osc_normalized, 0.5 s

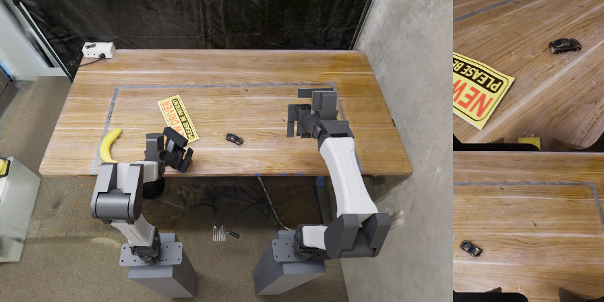R 333 -248 227, 73 1 -68, 1 -100 0, 74. L 353 158 26, 63 -54 -56, -65 -76 -1, 62. Camera -195 25 965, 52 -3 -85, -3 -100 2

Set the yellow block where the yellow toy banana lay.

[0.000, 0.000, 0.000, 0.000, 0.000, 0.000, -1.00, -0.001, -0.004, -0.005, -0.003, 0.000, 0.005, 0.85]
